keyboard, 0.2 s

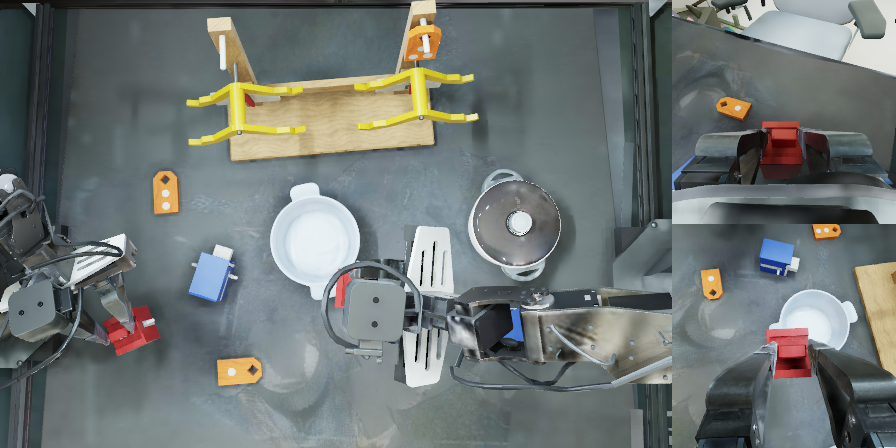R 16 664 4, -66 74 13, 7 -11 99, 24. L -277 744 -43, 34 63 -70, -91 3 -41, 24. Camera 857, -1 99 12, 100 1 0

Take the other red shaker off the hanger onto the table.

R> d3 f10 s25 k1 j1 x24 L> f12 x24
